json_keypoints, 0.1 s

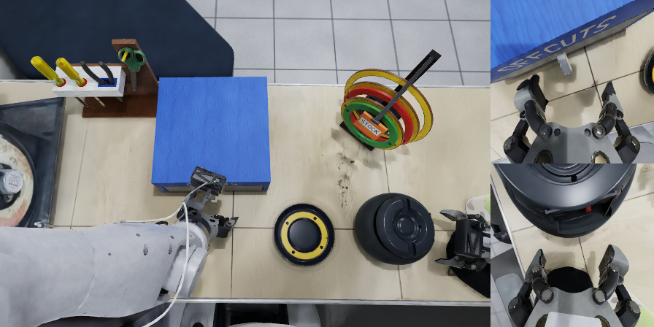R 268 -413 52, 15 58 -80, 97 -25 0, 105. L 322 115 47, 44 -16 -88, -34 -94 0, 105. Camera 240 37 753, 28 0 -96, 1 -100 0
{"right": {"points": [249.9, -482.4, 147.5, 207.6, -396.8, 51.5, 328.7, -428.4, 51.7]}, "left": {"points": [269.3, 134.1, 152.7, 301.1, 56.3, 46.7, 343.6, 173.5, 46.8]}}

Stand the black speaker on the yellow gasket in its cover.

{"right": {"points": [250.0, -482.4, 147.5, 207.7, -396.8, 51.6, 328.6, -428.4, 51.5]}, "left": {"points": [247.6, 97.1, 161.1, 251.4, 20.2, 49.9, 305.1, 132.9, 44.0]}}
